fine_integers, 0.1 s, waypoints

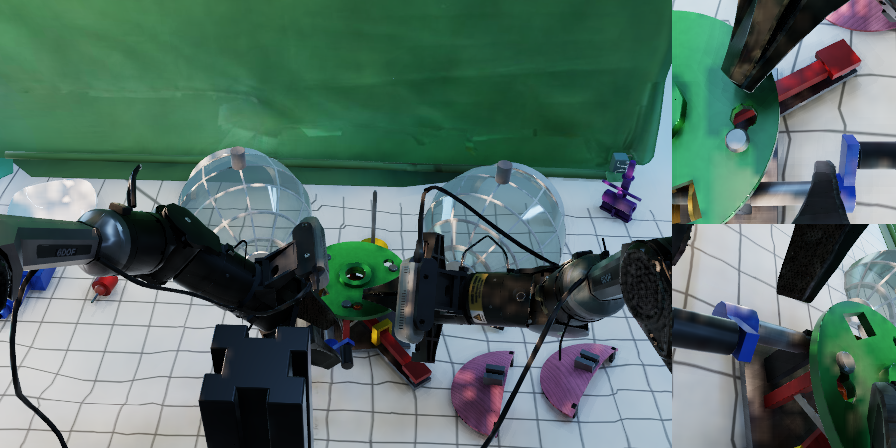R 389 -46 91, 40 82 -40, 77 -6 64, 0. L 322 7 88, 13 -68 -72, -99 -15 -3, 45. Camera -228 -36 718, 76 5 -64, 6 -100 0
38908,-4560,9142,-14490,-20196,-15973,0,32231,723,8846,19230,-16753,8062,4487

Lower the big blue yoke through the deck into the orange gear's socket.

39142,-4583,10550,-14230,-20020,-16411,0,31650,2944,10512,19266,-16762,7758,4546
